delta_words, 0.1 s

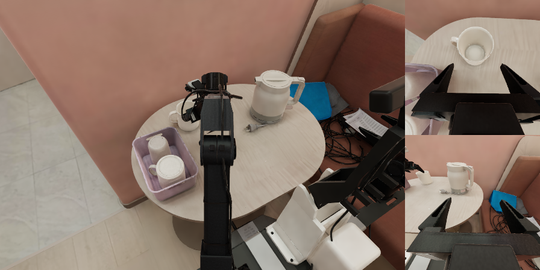R 537 501 465, -48 7 87, 88 -1 48, 101. L -28 565 591, -37 72 59, 85 0 53, 101. Camera 682, -1 76 65, 100 1 0

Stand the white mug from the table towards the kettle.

L left 4 up 3 away 3 tipaway 1 ccw 1
